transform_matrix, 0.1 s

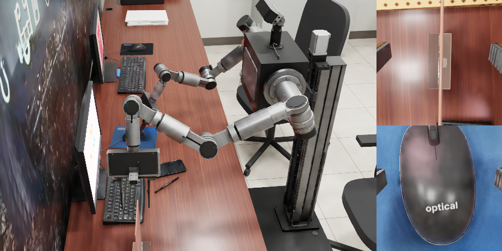R 567 -218 42, 51 11 -85, 23 -97 1, 81. L 557 521 274, 3 38 -92, 100 -5 1, 74. Camera 502 1558 1272, -9 -82 -56, -99 11 0
right matrix: 0.831 0.226 0.508 0.567 0.198 -0.974 0.110 -0.218 0.520 0.010 -0.854 0.042; gripper: 0.081
left matrix: 0.042 0.999 0.025 0.557 0.923 -0.048 0.383 0.521 0.384 0.007 -0.923 0.274; gripper: 0.074

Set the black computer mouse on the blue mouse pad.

right matrix: 0.832 0.226 0.507 0.552 0.197 -0.974 0.112 -0.219 0.519 0.007 -0.855 0.075; gripper: 0.089
left matrix: 0.043 0.999 0.025 0.557 0.922 -0.049 0.383 0.521 0.384 0.006 -0.923 0.274
